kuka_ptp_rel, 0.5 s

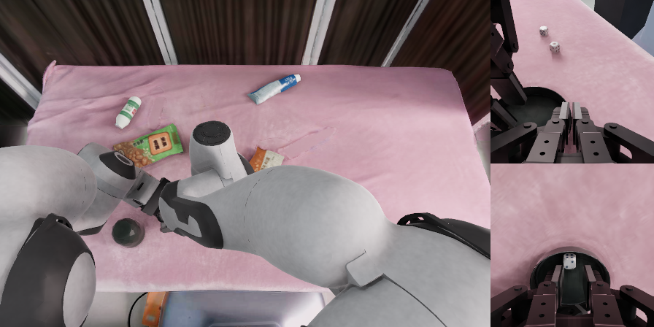R joints 21 26 12 -124 10 145 17, 444 62 36, -17 12 -98, -63 -77 2, 19. L joints -12 33 13 -126 -55 106 119, 399 103 27, -41 -72 -56, -87 49 0, 4. Camera 232 -37 851, 38 0 -93, -3 -100 -1

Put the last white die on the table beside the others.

R: PTP_REL {A1 -0.35, A2 -0.95, A3 0.28, A4 -0.96, A5 0.54, A6 0.00, A7 -0.33}
R: GRIP(0.0)
L: GRIP(0.1)
